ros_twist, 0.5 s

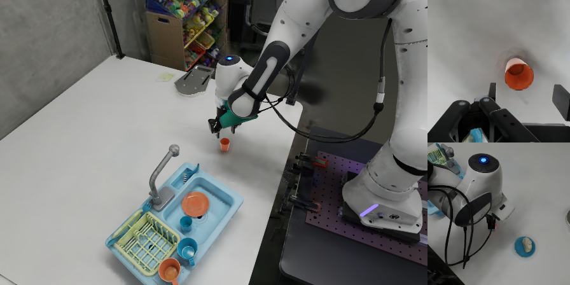R 524 -136 102, 0 0 -100, 71 70 0, 66. Camera 299 539 884, 24 -60 -76, -93 -38 0

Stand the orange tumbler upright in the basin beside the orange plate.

twist: {linear: {x: 0.000, y: 0.000, z: -0.068}, angular: {x: 0.00, y: 0.00, z: 0.00}}
gripper: {position: 0.066}
